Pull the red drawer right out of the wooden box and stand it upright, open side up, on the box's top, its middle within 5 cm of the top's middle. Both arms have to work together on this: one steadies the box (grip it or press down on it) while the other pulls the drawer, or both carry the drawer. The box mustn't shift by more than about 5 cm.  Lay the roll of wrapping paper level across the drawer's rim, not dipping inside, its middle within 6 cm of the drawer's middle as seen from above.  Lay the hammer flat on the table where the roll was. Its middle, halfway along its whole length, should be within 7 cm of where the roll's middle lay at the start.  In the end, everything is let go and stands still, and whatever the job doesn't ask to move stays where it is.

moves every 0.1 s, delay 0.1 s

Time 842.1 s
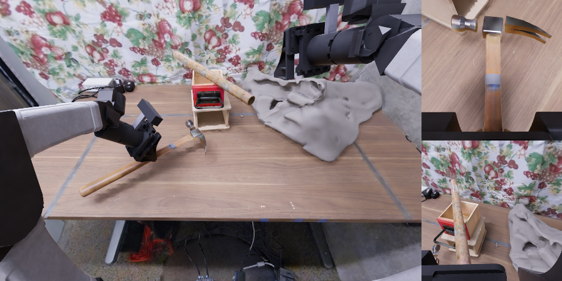C546 R547557366468541585594499535064 L453622347550579535555502417027

L531516488496503502490
L531515489496503502490
L536516489496504503490
L527516490496503503490
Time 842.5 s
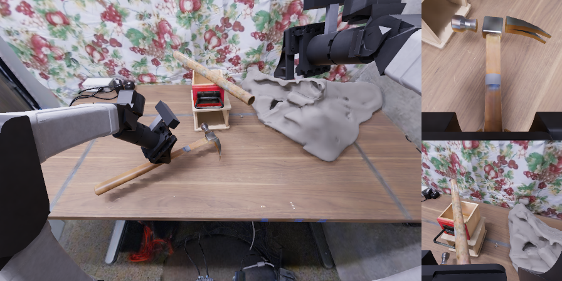C546 R547557366468541585594499535064 L465622345553579531549502413027

L529516489496504502490
L530517490496503503490
L536517490497504503490
L528517492497503503490
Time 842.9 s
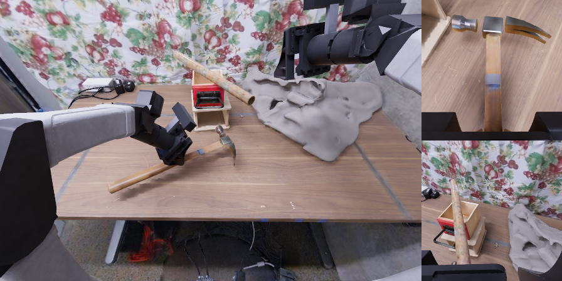C546 R547557366468541585594499535064 L476622342555579527542502409027

L530518493497504503490
L530519495496503503490
L535520496497504504490
L540523498497505504490
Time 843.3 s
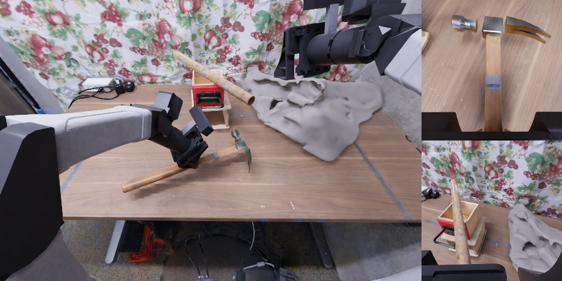C546 R547557366468541585594499535064 L487621339557579523535501406027

L541526499497505503490
L530528501497502504490
L520531502497499504490
L513533504497498505490
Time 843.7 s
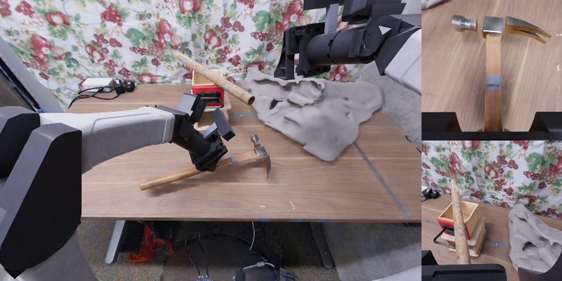C546 R547557366468541585594499535064 L500623337560578518527501404027

L510532506497497505490
L508533505498497505490
L507532505498497504490
L506530505499497504490
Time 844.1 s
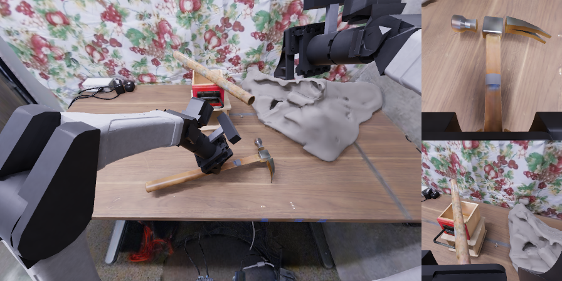C546 R547557366468541585594499535064 L503626337559579517528501404027

L505532503498498504490
L504534501497498505490
L504536499496498505490
L503536498496498505490
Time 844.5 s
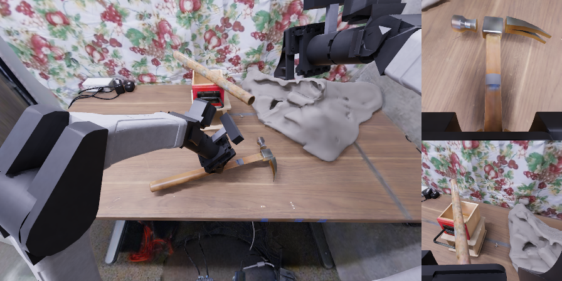C546 R547557366468541585594499535064 L505627338560578518528501404027

L501533499497497505490
L500531499497497505490
L498530499497497505490
L497531497496498506490
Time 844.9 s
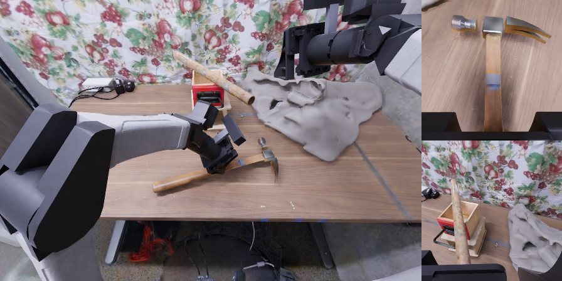C546 R547557366468541585594499535064 L506628339560577519528502404027

L496531496496498506490
L496531496496498506490
L496528495496498505490
L496521495496499504490
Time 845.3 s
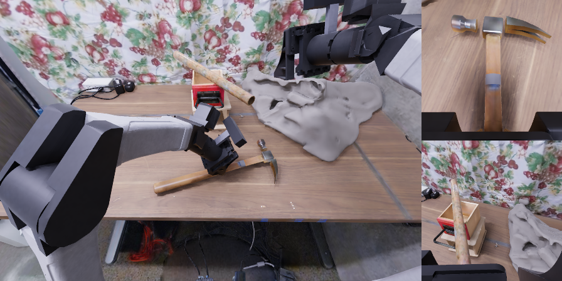C546 R547557366468541585594499535064 L506633339558579519529501404027

L496511496498499503490
L498504499
L498504499
L498502499499500501536
L498500499499500501536
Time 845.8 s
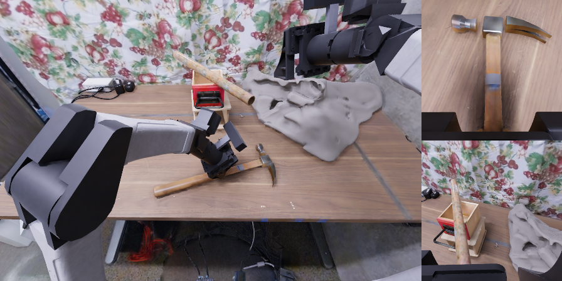C546 R547557366468541585594499535064 L506634338557580518529500404028

L498499499499500501533
L496499495498500502513
L494492492496500503500
L494485492496500503500
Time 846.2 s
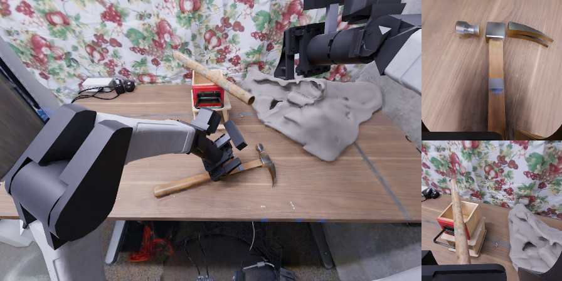C546 R547557366468541585594499535064 L507634340558579520529503404063

L493473491496500503500
L490464487495500504500
L483456480495500504500
L476452476494500504500
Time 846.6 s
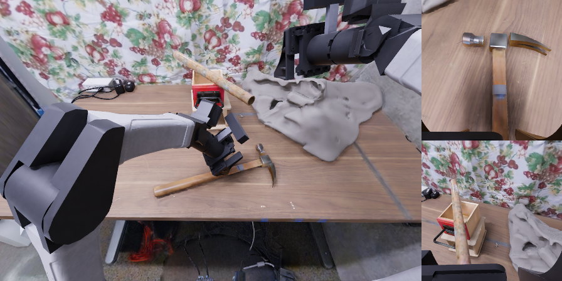C546 R547557366468541585594499535064 L508625342559577522530505405063

L467453469493500505500
L461456466492500506500
L460464466491500506500
L462470467490501506500
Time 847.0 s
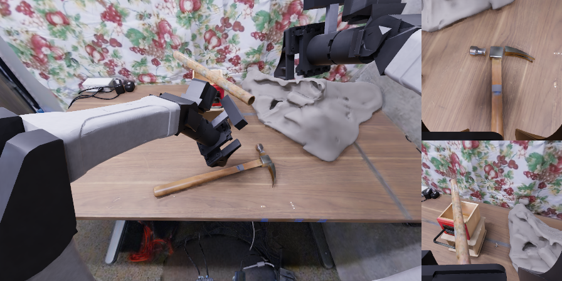C546 R547557366468541585594499535064 L502608338559577525531507405063

L472484471490502505500
L480495473490502505500
L485501476490502504500
L487502478491502504500
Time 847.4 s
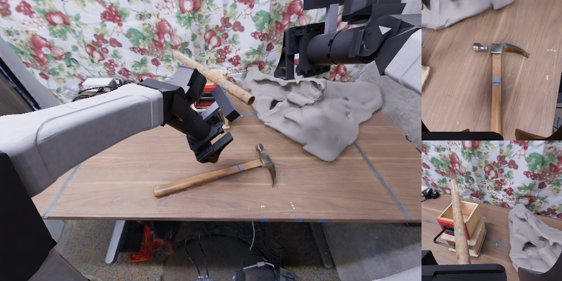C546 R547557366468541585594499535064 L498604336558578524531506405063

L488501480492502503500
L488500482493502503500
L489500484493501502500
L491499486494501502500
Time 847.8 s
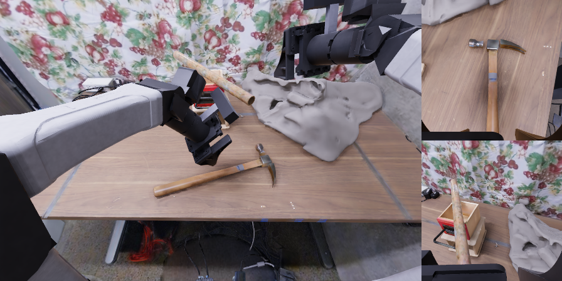C546 R547557366468541586594499535064 L497604333557579521530503405063

L494500489495501502500
L497501492497501501500
L498501495
L499501497
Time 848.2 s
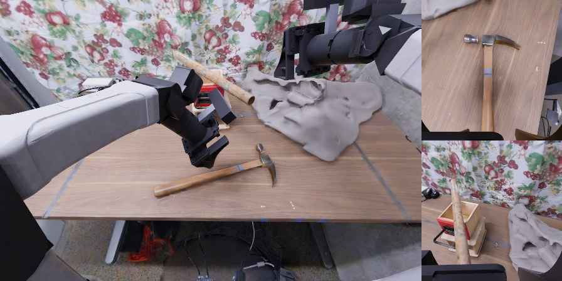C546 R547557366468541586594499535064 L495604331556581517529500404063

L499502499
L500502500
L500503500
L500503500
L500503500
L500502500
L500502500
L500502500
L500502500
L500502500
hold
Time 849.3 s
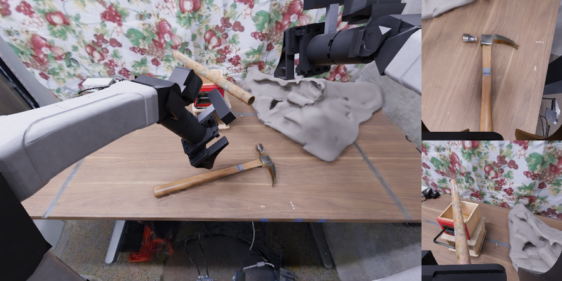C546 R547557366468541586594499535064 L495604330556581517529500404063

hold
hold
hold
hold
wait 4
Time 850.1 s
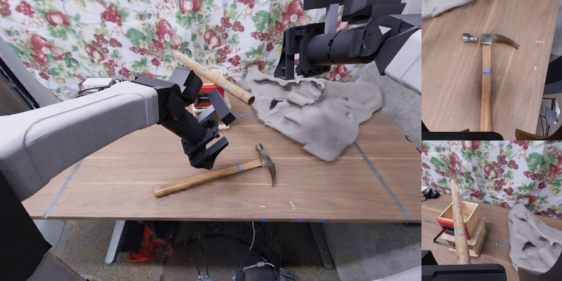C546 R547557366468541586594499535064 L495604331556581517529500404063

hold
hold
hold
hold
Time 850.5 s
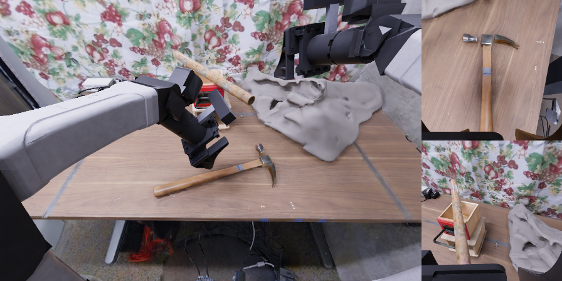C546 R547557366468541586594499535064 L495604331557581517529500404063

hold
hold
hold
hold
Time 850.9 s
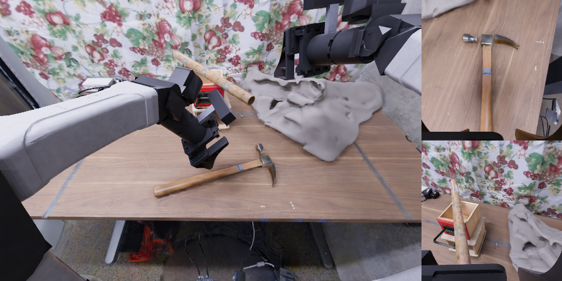C546 R547557366468541586594499535064 L495604331557581517529500404063

done
